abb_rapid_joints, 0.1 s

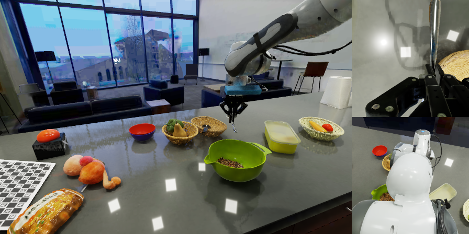R joints 7 21 0 -103 3 124 28, 636 85 109, -1 2 -100, 41 91 2, 7. Camera 3 588 416, 89 -31 -35, -34 -94 -4
MoveAbsJ [6.7,21.4,0.3,-102.9,3.2,124.1,28.2], vmax, fine, tool0;
g_MoveTo 7.4;

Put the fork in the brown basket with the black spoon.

MoveAbsJ [6.6,28.7,1.8,-92.1,1.5,121.8,20.1], vmax, fine, tool0;
g_MoveTo 0.4;
